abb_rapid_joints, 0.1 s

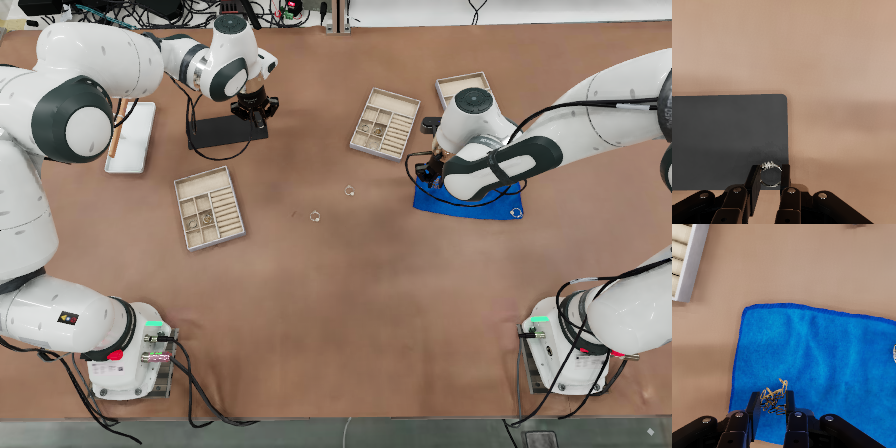R joints 24 12 11 -144 -8 156 45, 375 -251 50, 0 -1 -100, -4 -100 1, 25. L joints -16 37 -12 -103 12 139 -41, 587 240 42, 0 0 -100, 14 -99 0, 21. Camera -113 14 1035, 35 1 -93, -1 -100 -1
T_ROB_R: MoveAbsJ [23.8,12.3,11.1,-143.8,-8.3,156.2,44.5], vmax, fine, tool0;
T_ROB_R: g_MoveTo 25.0;
T_ROB_L: MoveAbsJ [-15.8,37.1,-11.6,-102.6,12.3,139.1,-41.5], vmax, fine, tool0;
T_ROB_L: g_MoveTo 21.3;

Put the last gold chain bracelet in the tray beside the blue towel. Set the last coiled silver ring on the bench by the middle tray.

T_ROB_R: MoveAbsJ [17.7,11.9,10.7,-138.3,-5.0,150.6,32.0], vmax, fine, tool0;
T_ROB_R: g_MoveTo 0.1;
T_ROB_L: MoveAbsJ [-21.1,35.2,-12.6,-103.4,12.4,137.8,-46.9], vmax, fine, tool0;
T_ROB_L: g_MoveTo 0.0;
